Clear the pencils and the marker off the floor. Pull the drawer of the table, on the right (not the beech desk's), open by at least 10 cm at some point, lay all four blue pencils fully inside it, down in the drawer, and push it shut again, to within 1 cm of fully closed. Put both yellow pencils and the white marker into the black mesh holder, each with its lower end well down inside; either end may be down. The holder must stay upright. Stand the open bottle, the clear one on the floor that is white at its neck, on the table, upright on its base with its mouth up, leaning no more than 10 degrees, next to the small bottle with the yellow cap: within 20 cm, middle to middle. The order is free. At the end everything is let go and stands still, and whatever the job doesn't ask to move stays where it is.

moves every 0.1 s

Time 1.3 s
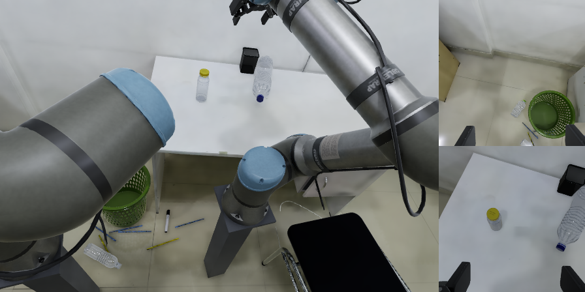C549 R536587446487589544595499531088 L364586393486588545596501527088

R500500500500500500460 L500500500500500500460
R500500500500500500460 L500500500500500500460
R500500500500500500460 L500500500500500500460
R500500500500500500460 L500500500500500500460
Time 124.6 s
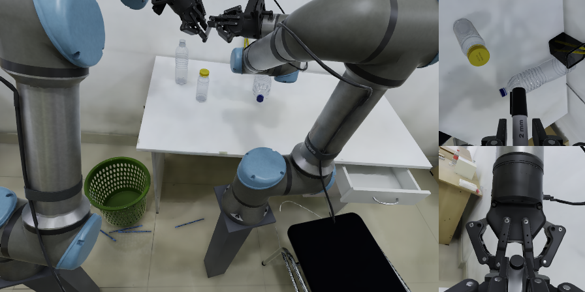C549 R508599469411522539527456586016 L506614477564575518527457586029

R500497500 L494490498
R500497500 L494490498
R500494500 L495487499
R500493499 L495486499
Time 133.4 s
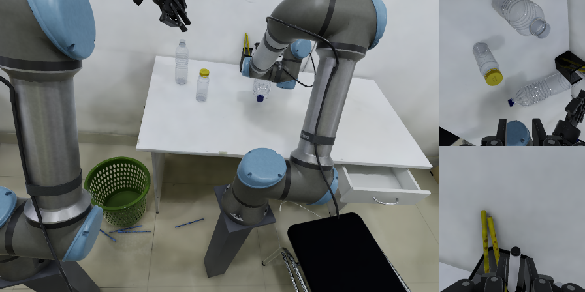C549 R573649538474546585595499530022 L484617479560580511529466590029

L417580506486501505500
L412581494485501503500
L404586480482502500500
L415575481485501500500
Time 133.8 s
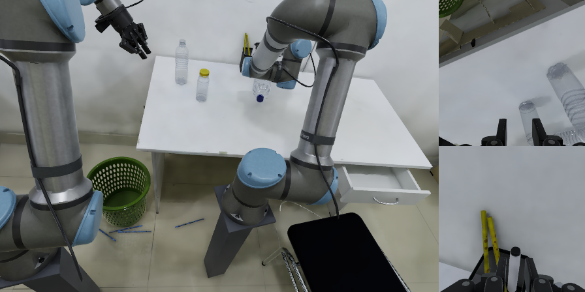C549 R573649538474546585595499530022 L449649477556582493531487594029

L429561474486502497500
L441550471488502496500
L440548470488502496500
L474522484495501498500
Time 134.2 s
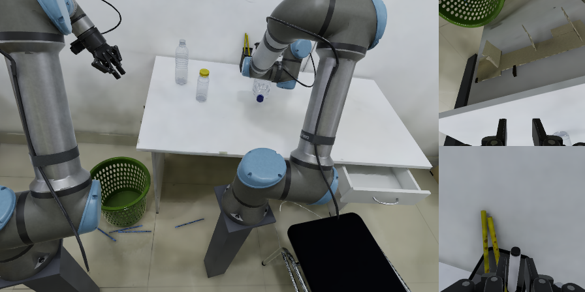C549 R573649538474546585595499530022 L428665467559578480533499594029

L494507496
L500502500
L500502500
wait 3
L497506502
L488521507
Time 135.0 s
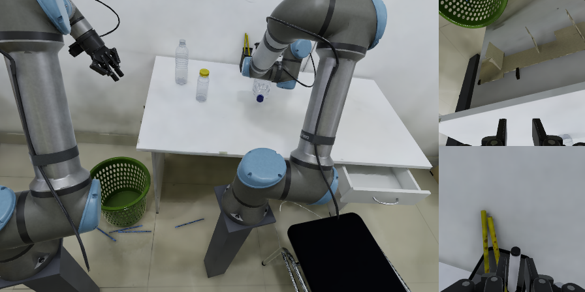C549 R573649538474546585595499530022 L427668467559578480533499594029

L474544513502500501500
L459569517503501501500
L448592517504502502500
L440614513504502502500
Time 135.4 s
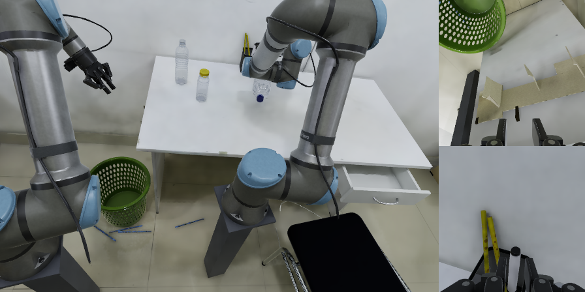C549 R573649538474546585595499530022 L413694473558579482535496594029

L434631506505502502500
L431645494505503502500
L455595492503502501500
L457601482504502502500
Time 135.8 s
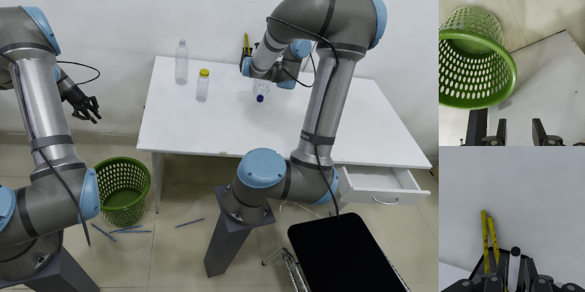C549 R573649538474546585595499530022 L392737472556581485537492592029

L455618470504502502500
L461605472504502502500
L468604463503502502500
L472615450504503502500
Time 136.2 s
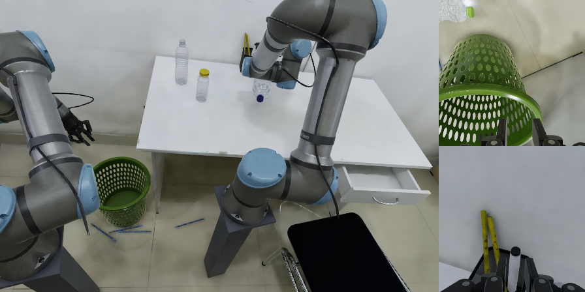C549 R573649538474546585595499530022 L379776460554583487540488591029

L476601453503502502500
L484594448503503502500
L491599437503503502500
L492588443502503501500
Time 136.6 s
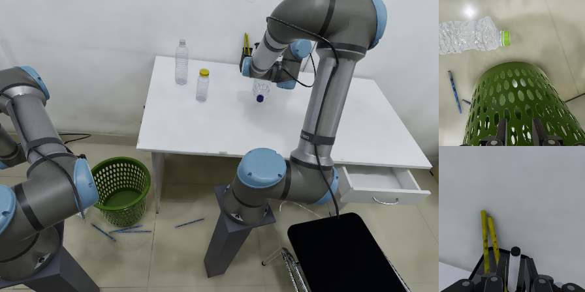C549 R573649538474546585595499530022 L373815439551585489544486589029

L501578442502502501500
L507577438502502502500
L515597416503503502500
L520578426502503502500
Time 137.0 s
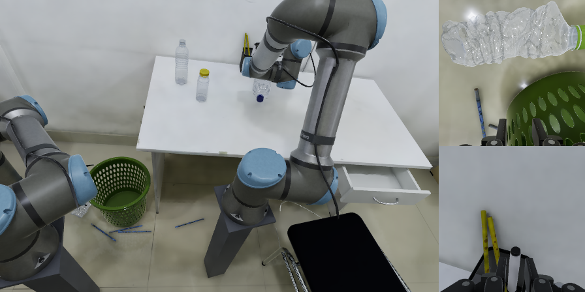C549 R573649538474546585595499530022 L376844415549586490546484587029

L521560438502502501500
L519542454
L512525471
L505511488
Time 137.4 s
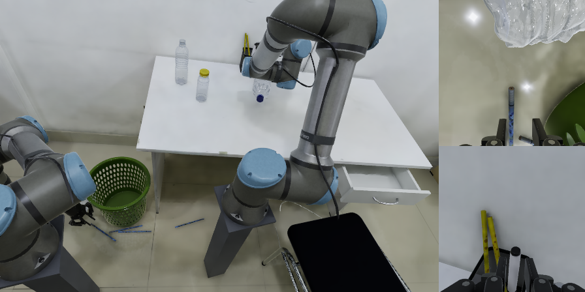C549 R573649538474546585595499530022 L382858399549587490547483586029

L500503497
hold
hold
hold
L501503500498501501490
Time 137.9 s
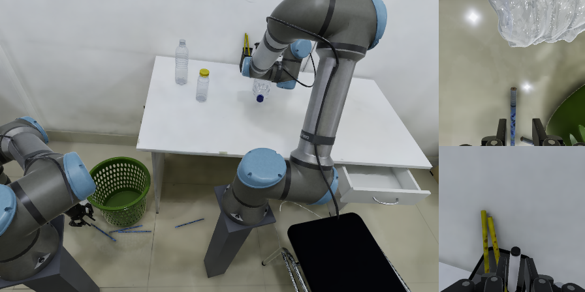C549 R573649538474546585595499530022 L382859399549587490548483586028

L502506499497501502490
L503508499496501503491
L502506499498500502500
L502505500497500502500
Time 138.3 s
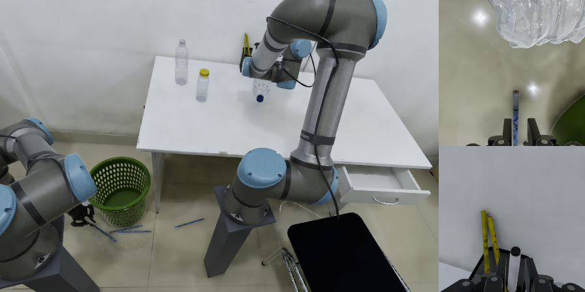C549 R573649538474546585595499530022 L383861398546588486549488586019

L502505500497500501500
L502506499496500502500
L502506499497500502500
L502505499497500502500
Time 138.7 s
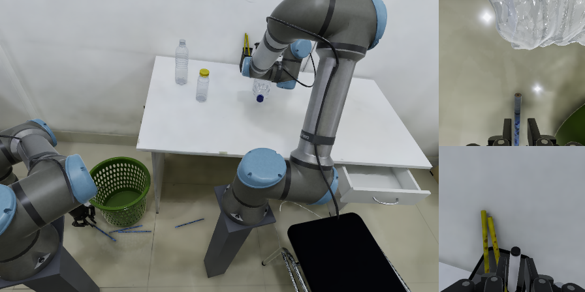C549 R573649538474546585595499530022 L383863398544588483549492587019

L501505500
L501504499497500501500
L501504499
L502503499497500501500
